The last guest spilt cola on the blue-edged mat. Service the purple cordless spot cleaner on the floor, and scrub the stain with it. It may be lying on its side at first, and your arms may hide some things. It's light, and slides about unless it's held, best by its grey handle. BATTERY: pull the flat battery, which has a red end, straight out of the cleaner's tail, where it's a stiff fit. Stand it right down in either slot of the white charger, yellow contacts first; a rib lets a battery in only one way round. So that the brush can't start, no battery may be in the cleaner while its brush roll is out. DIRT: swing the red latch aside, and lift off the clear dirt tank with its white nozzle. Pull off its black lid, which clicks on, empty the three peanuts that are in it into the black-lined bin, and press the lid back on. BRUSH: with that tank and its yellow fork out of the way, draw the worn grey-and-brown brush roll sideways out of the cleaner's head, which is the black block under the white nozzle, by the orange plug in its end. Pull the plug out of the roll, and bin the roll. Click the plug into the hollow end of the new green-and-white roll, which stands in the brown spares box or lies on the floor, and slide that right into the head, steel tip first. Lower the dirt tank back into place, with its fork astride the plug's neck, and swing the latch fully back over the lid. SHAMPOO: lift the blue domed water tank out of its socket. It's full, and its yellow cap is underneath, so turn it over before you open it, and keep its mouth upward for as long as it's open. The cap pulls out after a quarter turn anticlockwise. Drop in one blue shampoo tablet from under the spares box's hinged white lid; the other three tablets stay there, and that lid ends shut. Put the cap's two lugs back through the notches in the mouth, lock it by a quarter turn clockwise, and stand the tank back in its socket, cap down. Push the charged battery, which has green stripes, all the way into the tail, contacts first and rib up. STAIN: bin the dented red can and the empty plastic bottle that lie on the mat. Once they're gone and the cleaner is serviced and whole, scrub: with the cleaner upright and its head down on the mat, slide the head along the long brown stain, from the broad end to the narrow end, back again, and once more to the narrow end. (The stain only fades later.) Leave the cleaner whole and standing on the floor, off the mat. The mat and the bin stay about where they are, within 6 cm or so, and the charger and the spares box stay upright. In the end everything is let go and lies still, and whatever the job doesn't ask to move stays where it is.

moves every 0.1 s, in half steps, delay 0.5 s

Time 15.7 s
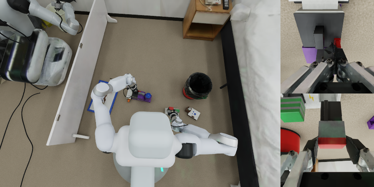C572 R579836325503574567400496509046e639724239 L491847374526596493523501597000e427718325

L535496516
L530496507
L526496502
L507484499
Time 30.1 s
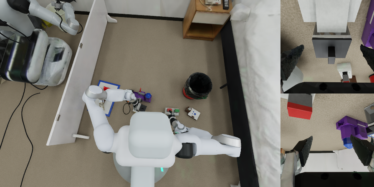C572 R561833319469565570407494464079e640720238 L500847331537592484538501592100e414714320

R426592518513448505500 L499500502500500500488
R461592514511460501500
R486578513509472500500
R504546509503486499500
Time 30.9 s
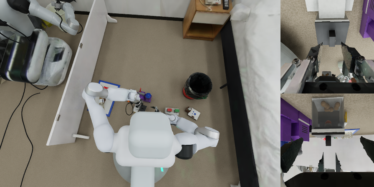C572 R519850321421549537457499410100e625747251 L504839328529595488539500592037e416708322

R484510510 L507524499499498502500
R468520517 L515548497
R458526521 L517552493
R460530520 L513544497
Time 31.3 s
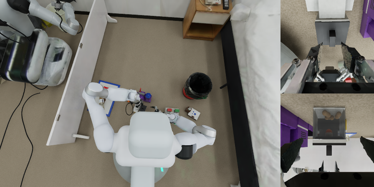C572 R519855322420549534461500408100e622750254 L504839328528595487540500592037e416709323

R461528518e466522534 L504524500502498501463
R463526519e467518537 L499508502502498501463
R472522515 L499502502502500501475
R478516511 L500500500500500500487
R492508507503500499460 L500500500500500500487
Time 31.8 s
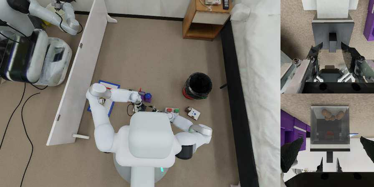C572 R512858325419548534461499408100e617755257 L507847327528595487539501592037e420713323

R500504504503500499460e498498512 L500500500500500500487
R501502503500500500460e502496510
R501502498500500500460
R501502498500500500460
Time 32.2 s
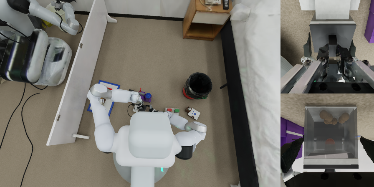C572 R505863328419549534461499408100e611758262 L507849327528595488539501592014e422715323

R501502498500500500460
hold
hold
hold
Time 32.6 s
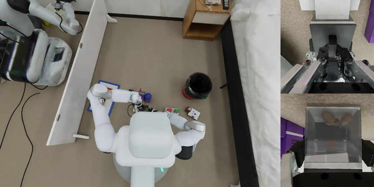C572 R504864329419548534461500408076e610759264 L507849327528595488539501592014e422715323

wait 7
L500492500
L500484500
L500474500
L502468501
L502454501
L502442501
L496434500
L485432499
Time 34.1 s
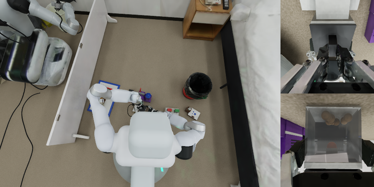C572 R504863328419548534461500408076e610759263 L507848327527595488539501592014e421714323

L441450501
L405466505
L380480506
L385480506
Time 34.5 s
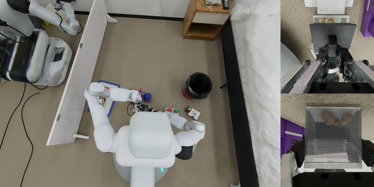C572 R504863328419548534461500408076e610759263 L506838328527595488539501592014e417708323

L410484505
L433488504
L470492500
L491496500
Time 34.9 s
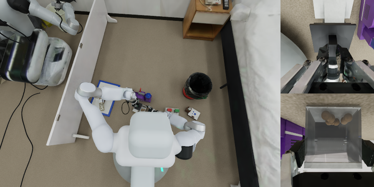C572 R504863328419548534461500408076e610759263 L492829329528595488539501592014e406699318

hold
hold
hold
hold
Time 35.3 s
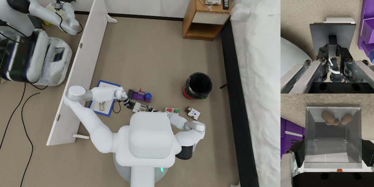C572 R504863328419548534461500408076e610759263 L475827330527595488538501592014e395694310

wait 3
R506474501500502500490
R511448501500504500490
R530400502499512506490
R539360502500520513490
R562344503501526516490
R571342503498528517490
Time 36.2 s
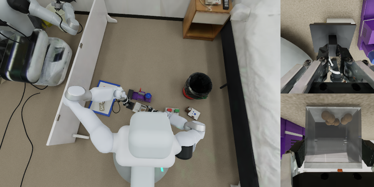C572 R505863328420549534461500408076e611758263 L475826330527595488539501592014e394693309

R579344505498532517490
R585348510499534515490
R592356514499534515490
R595362520500536518490
